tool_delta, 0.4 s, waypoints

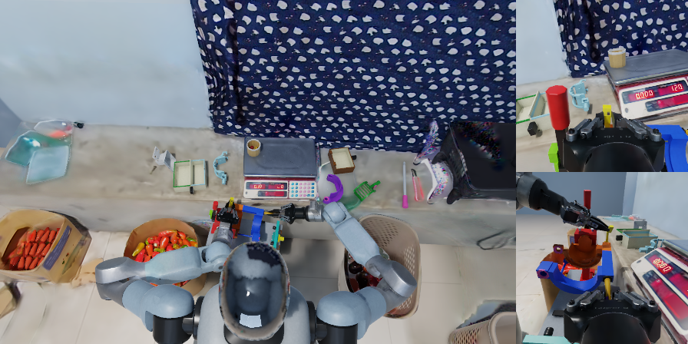R 49 1288 568, -92 36 16, 15 -5 99, 11. L -117 1215 589, 8 39 92, 98 15 -15, 15. Camera 1334, 0 85 52, 100 0 0

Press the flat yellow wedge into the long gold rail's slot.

R500500500500500500489 L489500504500500500485
